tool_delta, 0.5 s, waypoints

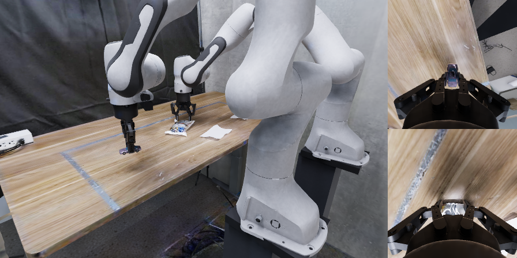R -56 446 1192, 0 100 -1, 99 0 -17, 56. L -217 361 710, 0 100 0, 41 0 -91, 26. Camera 466, 0 39 92, 100 0 0

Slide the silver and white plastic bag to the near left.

R426500500500500490501 L500499501500500500474
